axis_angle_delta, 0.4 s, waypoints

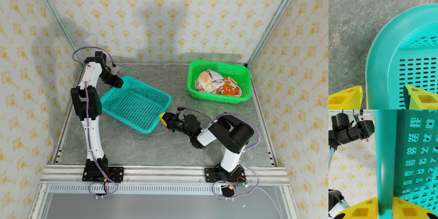R 269 15 111, 51 85 -13, -6 -12 -99, 14. L 504 281 79, 17 -35 -92, -49 -84 23, 43. Camera -168 2 956, 50 0 -87, 0 -100 0

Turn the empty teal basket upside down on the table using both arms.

right rotation: 0.61 0.77 -0.17 0.1; gripper: 0.0
left position: 0.3 0.0 0.2; rotation: 0.52 -0.84 -0.17 1.3; gripper: 3.0
